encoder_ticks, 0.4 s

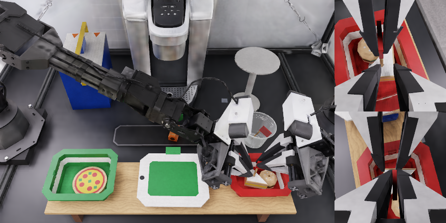R joints 58 -11 40 -53 57 98, -190 -189 178, 15 68 -71, 98 -20 2, 4. L joints -18 32 -12 5 18 -6, -188 -157 152, -21 -76 -62, -96 27 0, 14. Camera -497 0 668, 68 1 -74, 0 -100 -1
2703,1918,2499,1448,2701,3159,4,1844,2417,1911,2108,2250,1981,14

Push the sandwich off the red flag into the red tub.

2704,1892,2462,1477,2737,3107,0,1847,2459,1864,2106,2256,1980,14
